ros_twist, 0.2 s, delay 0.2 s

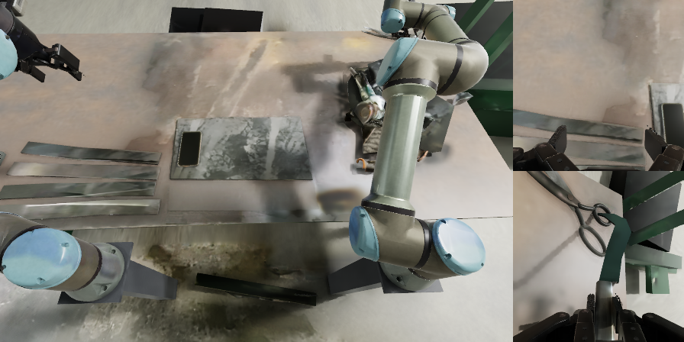R 901 -709 129, 14 -66 -74, -4 -75 66, 22. L 410 468 328, 31 1 -95, 1 -100 0, 87. Camera -114 0 749, 50 -2 -87, -3 -100 1

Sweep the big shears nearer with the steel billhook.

right_twist: {linear: {x: -0.008, y: 0.058, z: 0.009}, angular: {x: 0.04, y: -0.02, z: -0.10}}
right_gripper: {position: 0.000}
left_twist: {linear: {x: 0.000, y: 0.000, z: 0.000}, angular: {x: 0.00, y: 0.00, z: 0.00}}
left_gripper: {position: 0.087}
